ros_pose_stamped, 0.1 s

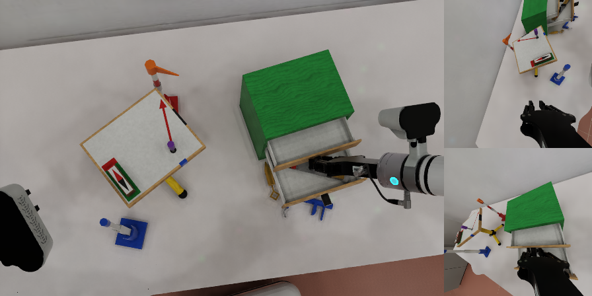R 315 -208 127, 39 48 -78, 7 -86 -50, 26. L 338 286 235, 48 -10 -87, -87 -20 -45, 22. Camera 171 13 935, 25 -6 -97, -23 -97 0
right_pose: {position: {x: 0.3155, y: -0.2079, z: 0.1274}, orientation: {x: -0.945, y: 0.018, z: -0.201, w: 0.259}}
right_gripper: {position: 0.0260}
left_pose: {position: {x: 0.3375, y: 0.2859, z: 0.2347}, orientation: {x: -0.743, y: 0.620, z: -0.225, w: 0.118}}
left_gripper: {position: 0.0215}

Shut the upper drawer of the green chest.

right_pose: {position: {x: 0.3348, y: -0.2037, z: 0.1290}, orientation: {x: -0.944, y: 0.018, z: -0.201, w: 0.262}}
right_gripper: {position: 0.0272}
left_pose: {position: {x: 0.3395, y: 0.2903, z: 0.2321}, orientation: {x: -0.728, y: 0.632, z: -0.226, w: 0.140}}
